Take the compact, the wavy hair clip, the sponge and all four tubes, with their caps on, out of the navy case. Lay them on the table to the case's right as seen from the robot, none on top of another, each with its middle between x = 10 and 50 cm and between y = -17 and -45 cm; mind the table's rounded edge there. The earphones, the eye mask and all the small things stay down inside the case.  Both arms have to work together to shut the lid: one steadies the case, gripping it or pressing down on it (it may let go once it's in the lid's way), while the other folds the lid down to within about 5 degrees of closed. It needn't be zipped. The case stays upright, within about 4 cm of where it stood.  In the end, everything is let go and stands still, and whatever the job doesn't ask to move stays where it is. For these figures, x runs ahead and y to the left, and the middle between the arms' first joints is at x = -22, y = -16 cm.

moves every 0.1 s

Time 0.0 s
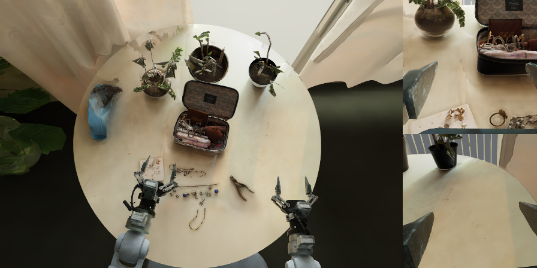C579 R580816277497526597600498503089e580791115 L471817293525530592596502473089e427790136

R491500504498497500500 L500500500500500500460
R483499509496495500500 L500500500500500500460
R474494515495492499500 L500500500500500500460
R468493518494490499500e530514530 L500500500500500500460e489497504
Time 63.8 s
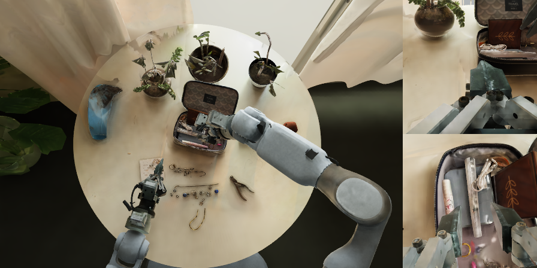C579 R501821317451587510523502597033e595713252 L470817293525530592596502473000e422788137

R496506502500501499500
R496506502
R496506501
R497504500
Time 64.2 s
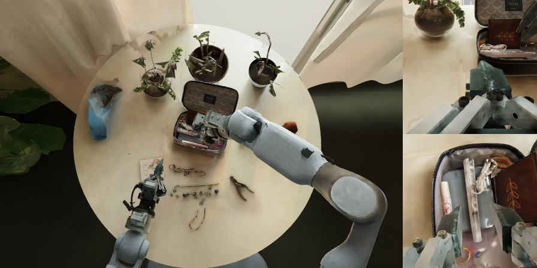C579 R500823317452587511524501597033e593714253 L470817293525530592596502473000e422788137

R498502500
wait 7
R500507499500500500493
R500513498500500500493
R501516498500500499494
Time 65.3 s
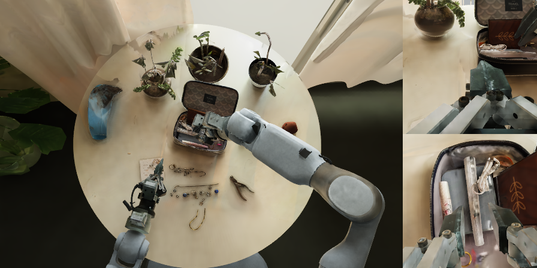C579 R499826317452587511524501597028e592716253 L470817293525530592596502473000e422788137

R501515499
R500512499
R501510499
R501508500
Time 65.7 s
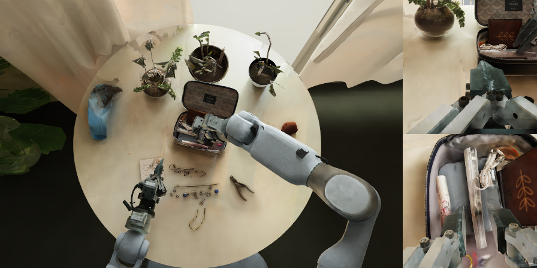C579 R499830317452587511525501597026e591718254 L470817293525530592596502473000e422788137

R501505500
R501506500
R501507500
R501508500
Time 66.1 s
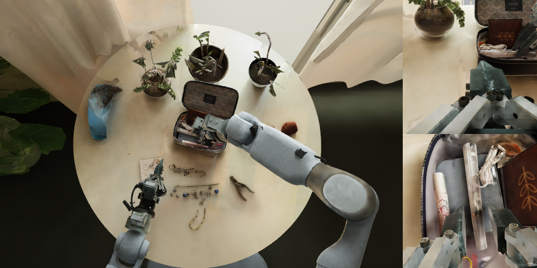C579 R499833317452587511525501597026e591719254 L470817293525530592596502473000e422788137

R500505500
hold
hold
hold
hold
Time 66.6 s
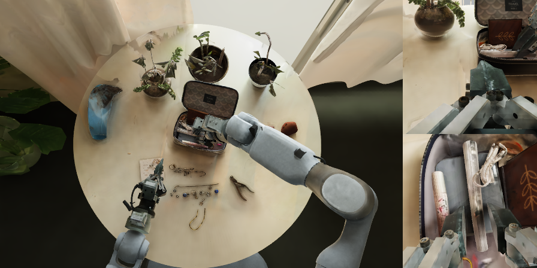C579 R499834317452587511525501597026e590720254 L470817293525530592596502473000e422788137

R501500500500500500474
R501500500500500500474
R501500500500500500484
R500500500500500500490
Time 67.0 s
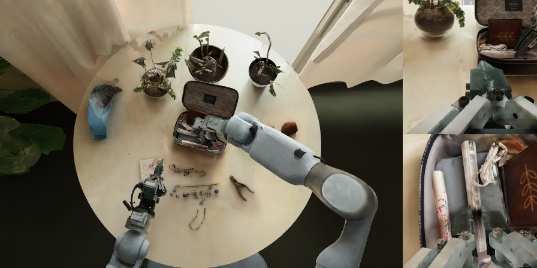C579 R499834317452587511524501597011e591720254 L470817293525530592596502473000e422788137

R500500500500500500490
R500500500500500500490
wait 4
R502495494
R504491487
R508475488
R509461491
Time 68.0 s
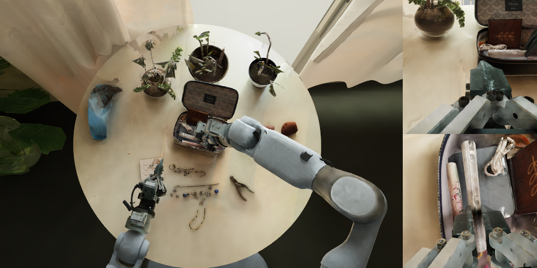C579 R501831312453588510524502597011e594717253 L470817293525530592596502473000e422788137

R522459495501499501490
R534465493501497501490
R541482494500496500490
R538494495500496500490
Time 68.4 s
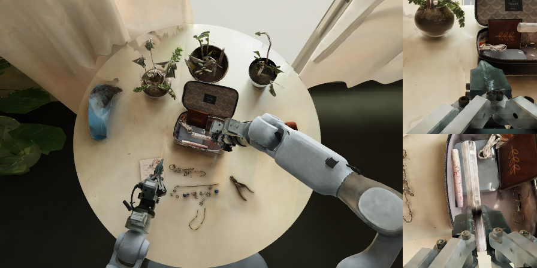C579 R512817310452587509520501598011e605707246 L470817293525530592596502473000e422788137

R537500494500497500490
R537500493500497500490e518491486
R537500494500496500490e517493486
R537500494500496499490
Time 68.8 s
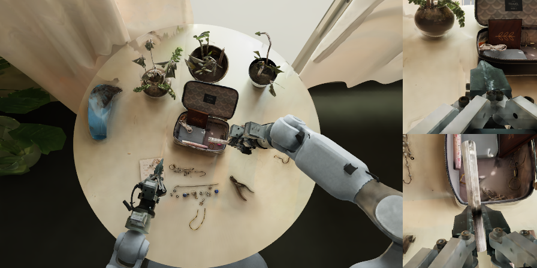C579 R527818307451587506514501599011e612705241 L470817293525530592596502473000e422788137

R537500495500497500490
R536499495500496500490
R537500495500496500490
R535508497500497500490e518509487
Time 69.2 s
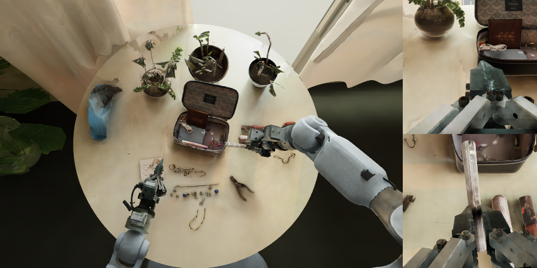C579 R543819304451587502506501600011e619705235 L470817293525530592596502473000e422788137

R533516497500498500490e516514490
R527519495500498501490
R516511496
R508514498
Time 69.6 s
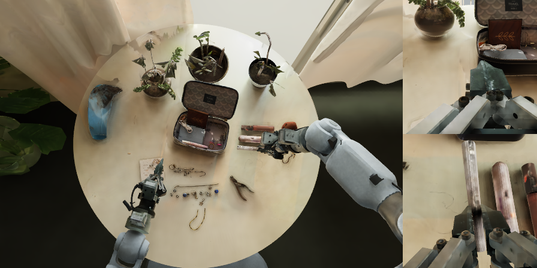C579 R552825303451587501504501600011e624709233 L470817293525530592596502473000e422788137

R503518500
R503520499
R502516499
R502512500
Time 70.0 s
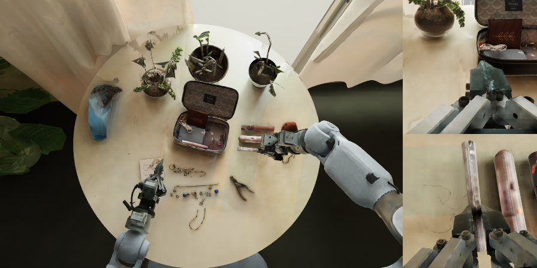C579 R553832303451587501504501600011e623712234 L470817293525530592596502473000e422788137

R502510500
R501508500
R500508500
R499508500e501509501
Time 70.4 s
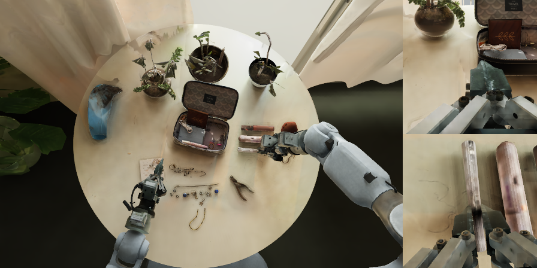C579 R554835303451587501503501600011e623714235 L470817293525530592596502473000e422788137

R500508500e501509501
R499505500
R500503501
hold
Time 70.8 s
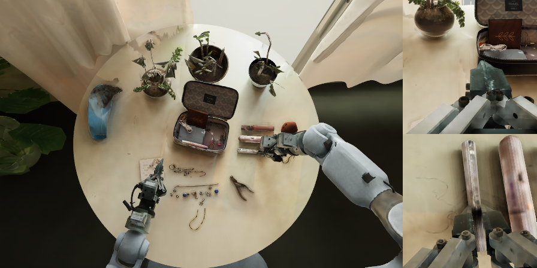C579 R554837302451587501504501600011e623716235 L470817293525530592596502473000e422788137

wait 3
R500500500500499500514
R500500500500499500512
R500500500500500500510
hold
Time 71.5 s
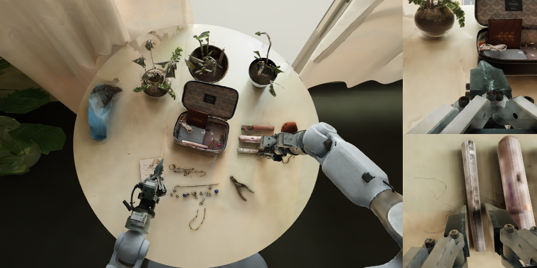C579 R554837303451587501503501600022e623716235 L470817293525530592596502473000e422788137

hold
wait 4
R500490500
R500479500
R496461503
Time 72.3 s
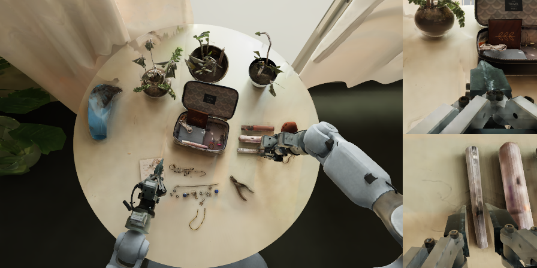C579 R554832302451587500503502600022e623714234 L470817293525530592596502473000e422788137

R492449504500500500500
R480458506499500501500
R471473508498501501500e492497507
R466482506497500501500e488503512
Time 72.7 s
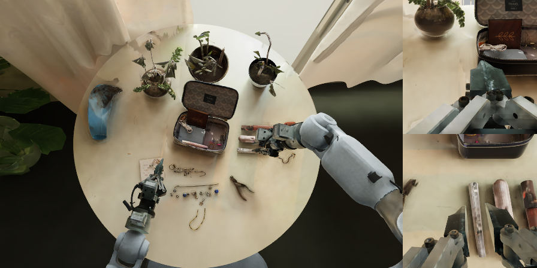C579 R545818303450587498504505600022e622708234 L470817293525530592596502473000e422788137

R477488505
R478496505498500501500
R471500506496502501500
R462500506496501501500
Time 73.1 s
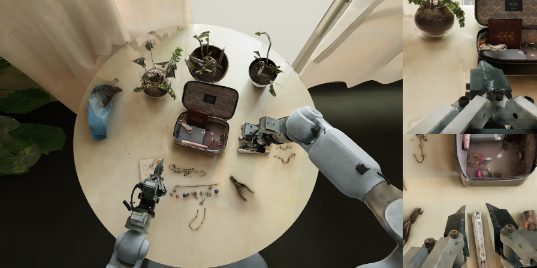C579 R534816305449586495506509599022e616710239 L470817293525530592596502473000e422788137

R475500505
R476500505498500501500e487511511
R470500506496501501500e483513514
R461500506496501502500
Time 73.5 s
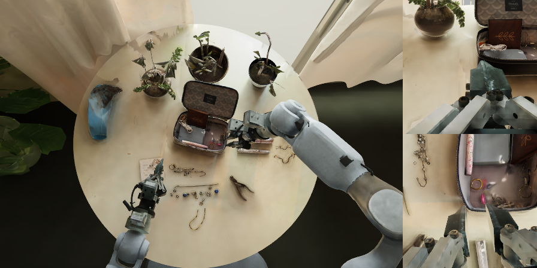C579 R523817307448585491506514599022e610713245 L470817293525530592596502473000e422788137

R474500505
R476501505498500501500
R471501507497501501500
R467500505497500502500
